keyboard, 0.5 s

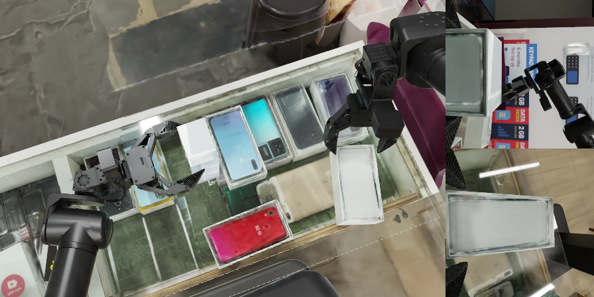R 301 999 268, 2 87 -50, -100 0 -4, 95. L -37 925 273, 94 0 34, 34 -1 -94, 94. Camera 1052, 0 96 28, 100 0 0

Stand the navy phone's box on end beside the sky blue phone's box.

R> f14 s8 L> a31 r17 s11
